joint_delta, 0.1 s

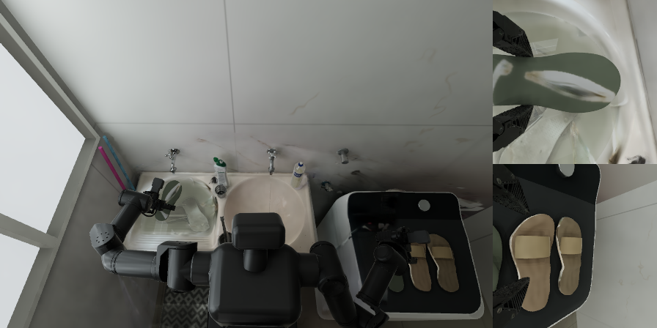R joints 25 -21 -51 -111 -78 27 -72, 167 -747 145, 0 -77 -64, -100 5 -6, 95. L joints -26 74 -44 -88 68 49 -7, 414 484 11, 32 -9 -94, -25 -97 1, 70. Camera -146 13 1398, 52 2 -86, 2 -100 -1

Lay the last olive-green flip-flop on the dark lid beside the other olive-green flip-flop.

R501500499499499502499500 L506521510477518506507460
